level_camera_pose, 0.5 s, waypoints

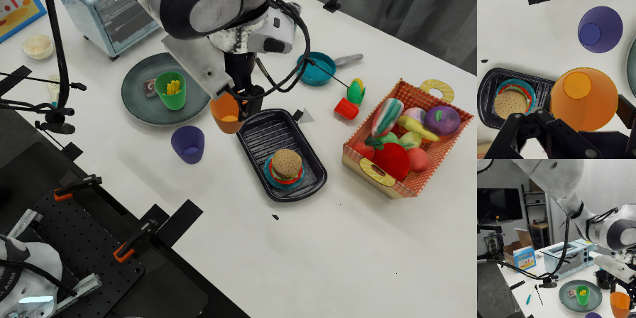R -17 506 377, -8 100 -6, -62 0 78, 78. Camera 684, 0 89 45, 100 0 0
R496627344492600494438500578078

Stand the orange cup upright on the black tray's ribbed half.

R519644351488599492443500582037
